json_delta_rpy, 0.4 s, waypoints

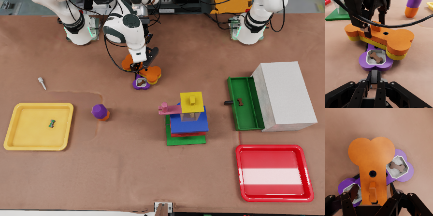R 259 -126 68, 0 0 -100, 86 -50 0, 78. L 110 -130 40, 74 1 -67, 1 -100 -1, 17. Camera 874 25 1039, -35 -3 -93, -1 100 -2

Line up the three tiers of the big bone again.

{"right": {"position": {"x": 0.6, "y": 0.4, "z": -11.1}, "rotation": {"roll": 0.0, "pitch": 0.2, "yaw": 0.4}}, "left": {"position": {"x": 2.1, "y": 1.9, "z": -0.1}, "rotation": {"roll": 0.2, "pitch": -0.1, "yaw": -0.2}, "grip": 0.00}}
